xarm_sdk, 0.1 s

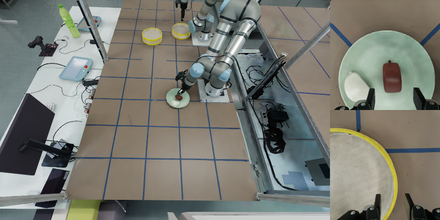R 244 -556 116, 0 0 -100, 0 -100 0, 36. L 300 472 105, 17 -15 -97, -69 -72 0, 56. Camera 458 1132 1012, -3 -48 -88, -100 -1 4
right.set_servo_cartesian([244.3, -555.5, 116.2, 179.9, -0.1, 0.3])
right.set_gripper_position(344)
left.set_servo_cartesian([299.8, 472.4, 104.6, -179.8, -13.1, -43.8])
left.set_gripper_position(531)

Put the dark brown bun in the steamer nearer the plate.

right.set_servo_cartesian([240.6, -559.7, 112.9, 179.8, 0.0, 0.3])
right.set_gripper_position(345)
left.set_servo_cartesian([299.8, 472.4, 104.2, -179.9, -13.2, -43.8])
left.set_gripper_position(529)
